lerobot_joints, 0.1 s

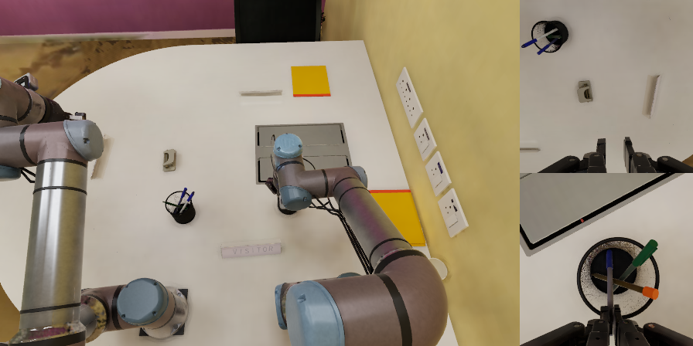R joints 95 -102 133 -121 -90 215, 336 -116 115, 0 1 -100, -49 -87 -1, 6. L joints 96 -115 102 -104 -92 6, 398 441 453, 48 0 -88, 1 100 0, 21. Camera -154 -45 1080, 53 1 -85, -2 -100 -2
{"right_j1.pos": 94.9, "right_j2.pos": -102.1, "right_j3.pos": 132.6, "right_j4.pos": -120.8, "right_j5.pos": -90.2, "right_j6.pos": 215.3, "right_grip.pos": 7, "left_j1.pos": 95.5, "left_j2.pos": -115.4, "left_j3.pos": 101.8, "left_j4.pos": -104.4, "left_j5.pos": -92.5, "left_j6.pos": 6.0, "left_grip.pos": 24}

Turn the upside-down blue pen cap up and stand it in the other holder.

{"right_j1.pos": 95.4, "right_j2.pos": -103.7, "right_j3.pos": 131.5, "right_j4.pos": -118.0, "right_j5.pos": -90.2, "right_j6.pos": 215.9, "right_grip.pos": 0, "left_j1.pos": 95.5, "left_j2.pos": -115.4, "left_j3.pos": 101.8, "left_j4.pos": -104.4, "left_j5.pos": -92.5, "left_j6.pos": 6.0, "left_grip.pos": 25}
